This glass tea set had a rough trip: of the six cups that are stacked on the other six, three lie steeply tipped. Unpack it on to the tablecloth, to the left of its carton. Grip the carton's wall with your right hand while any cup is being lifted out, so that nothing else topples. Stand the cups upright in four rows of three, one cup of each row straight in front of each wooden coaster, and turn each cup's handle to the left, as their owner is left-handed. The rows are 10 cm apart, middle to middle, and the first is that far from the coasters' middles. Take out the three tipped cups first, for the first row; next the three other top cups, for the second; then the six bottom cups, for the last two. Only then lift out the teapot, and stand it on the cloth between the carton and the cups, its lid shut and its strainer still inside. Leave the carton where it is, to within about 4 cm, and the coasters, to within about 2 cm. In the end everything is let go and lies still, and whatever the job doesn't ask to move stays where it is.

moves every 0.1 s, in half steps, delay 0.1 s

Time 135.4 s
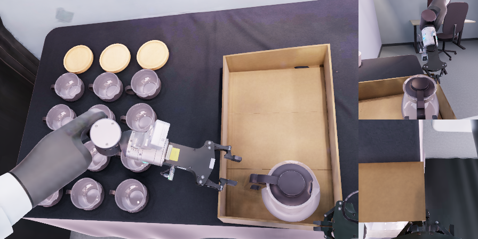C564 R517701269430571508488500401003e618621215 L484685294591534477475501403042e381621258

L529530487
L537532490
L541526484
L531518487
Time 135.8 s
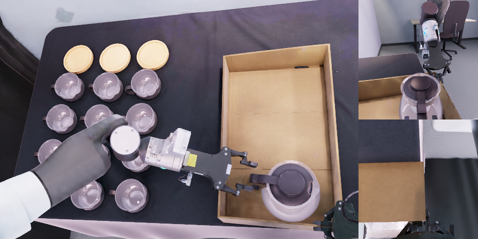C564 R517701269430571508488500401003e618621215 L491691292591534477475501403042e385625261

L521510492
L515510492
L508506495498502502460
L504504498498502502460
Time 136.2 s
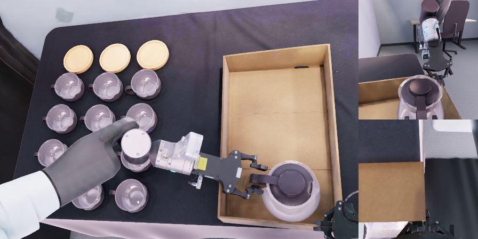C564 R517701269430571508488500401003e618621215 L495693291591534476475500403037e387627262

L500502500500500502470
L500502500500500500482
L500502500500500500482
L500502500500500500482
L500482500
L500462500
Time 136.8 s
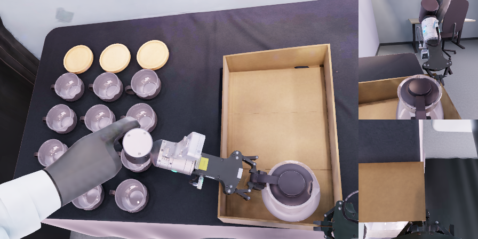C564 R517701269430571508488500401003e618621215 L495693291591534475474499403020e387627262

L500426500
L502398502
L504426504
L504468504
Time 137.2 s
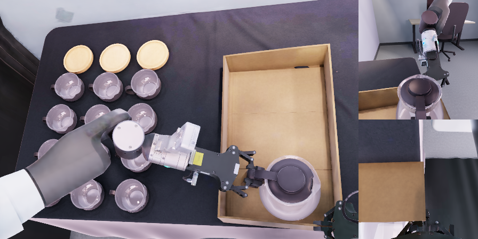C564 R517701269430571508488500401003e618621215 L494681290591535476474499403020e383622260

L502494500
L502496500
L502496500
L502496500
L502496500
L502496500
L502496500
L502496500
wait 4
L498482500
L494466503
L483456508502492500490
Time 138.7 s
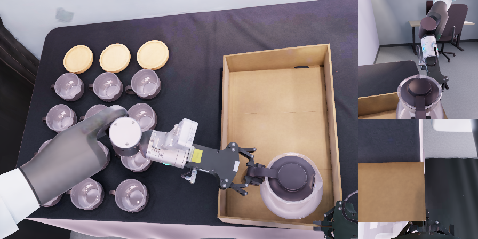C564 R517701269430571508488500401003e618621215 L494677290591534475474499403020e381619259

L475456513502486500490
L444456522500476500490
L421456532500468502490
L407470537500464502490
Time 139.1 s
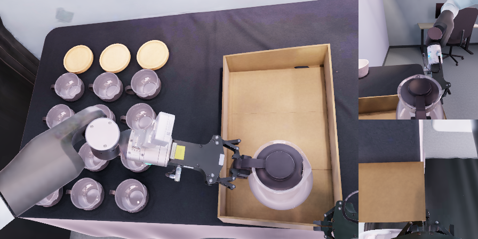C564 R517701269430571508488500401003e618621215 L487668293593534487486499401020e375614252

L411480533500464500490
L413490531500464502490
L412492529500464502490
L407494531500460500490
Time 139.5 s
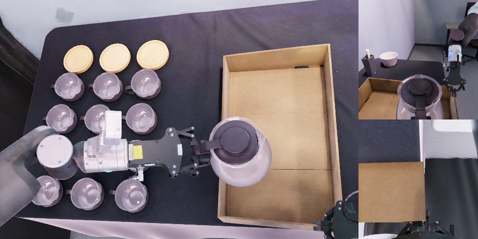C564 R517701269430571508488500401003e618621215 L469663301593534511512500401020e367605236

L397498534498458500490
L389536533498454502490
L387568535498450502490
L423614518494460503490
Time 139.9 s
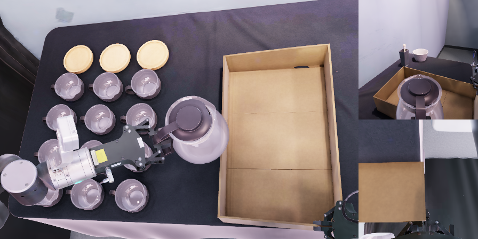C564 R517701269430571508488500401003e618621215 L449665309586533540542501409020e365600225

L460636506496472502490
L493620491496490500490
L499598488
L498564496
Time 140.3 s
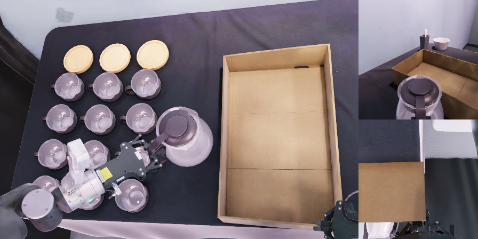C564 R517701269430571508488500401003e618621215 L442687311578533553556500417020e366605231

L498548496
L498530498
L498522498
L498512498
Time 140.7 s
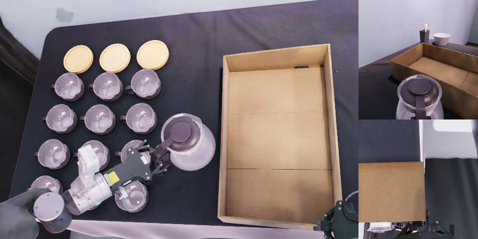C564 R517701269430571508488500401003e618621215 L442694311578534553556500417020e367609235

L498508496
L498504496
L498504498
L498504498
L496504498
L496504498
L498504498
L498504498
L498504498
L496504498
L496504498
L498504498
R500500500500500500523 L498504498500500500524
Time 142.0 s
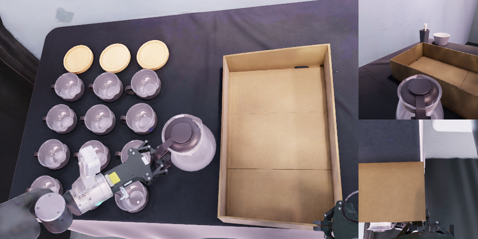C564 R517701269430571508488500401003e618621215 L442695311578534553556500417020e368610235

R500500500500500500523 L498504498500500500524
R500500500500500500517 L498506498498500502520
L496508496498500502506
L496506498
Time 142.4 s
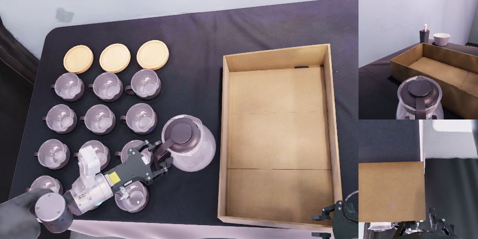C564 R517701269430571508488500401024e618621215 L442695311578533553556500417042e367610235

L498504498
L496506496
L496506496
R500496500 L478498484
R502492500 L461490474
R512474499 L451470457
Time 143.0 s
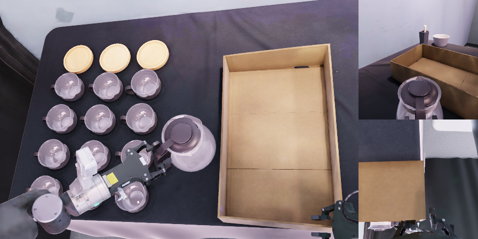C564 R517700269430571508489500401024e618620215 L440693310578533553556500417043e367608233

R520460496 L454450442
R522434500 L468438443
R520414498e513448473 L483432449
R514430503e510458481 L495458470
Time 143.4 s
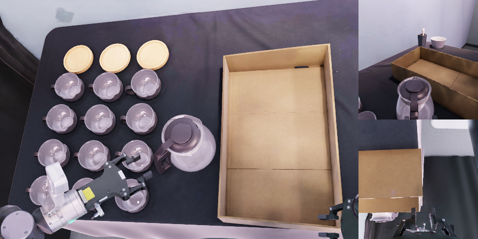C564 R520690268430571507488499401024e620615211 L433683300578534553556499417043e365598223

R508460503 L497488490
R502478500 L498504496
R502484498 L498504498
R502484500 L498504498
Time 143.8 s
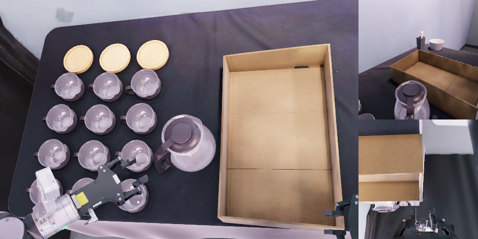C564 R521681268430571508488500401024e621610209 L433679297578533553556500417043e365594218

R502486500 L498504498
R502486500 L498504498
R502486500 L498504498
R502492500 L498504498
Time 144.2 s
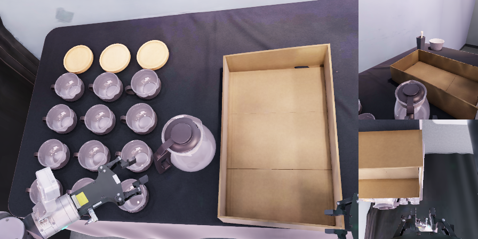C564 R521678268430571508488500401024e621609208 L433679297578534553556500417043e365594218

hold
hold
hold
hold
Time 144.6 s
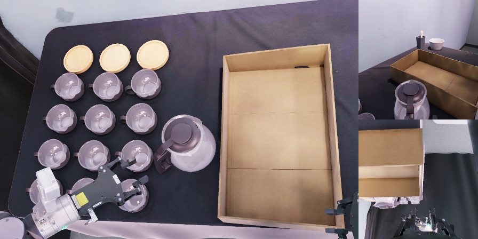C564 R521678268430571508488500401024e621609208 L433679297578534553556500417043e365594218

hold
hold
hold
hold
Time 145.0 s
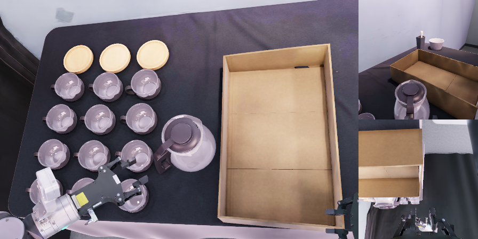C564 R521678268430571508488500401024e621609208 L433679297578534553556500417043e365594218

hold
hold
hold
hold
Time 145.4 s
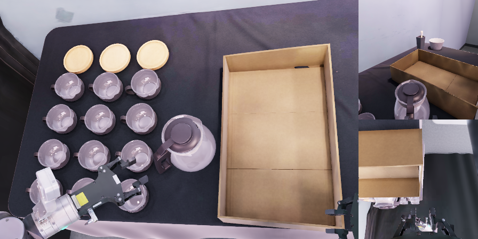C564 R521678268430571508488500401024e621609208 L433679297578534553556500417043e365594218

hold
hold
hold
hold
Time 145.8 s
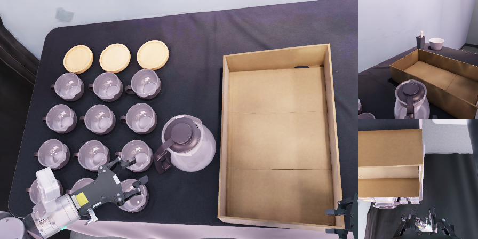C564 R521678268430571508488500401024e621609208 L433679297578534553556500417043e365594218

done
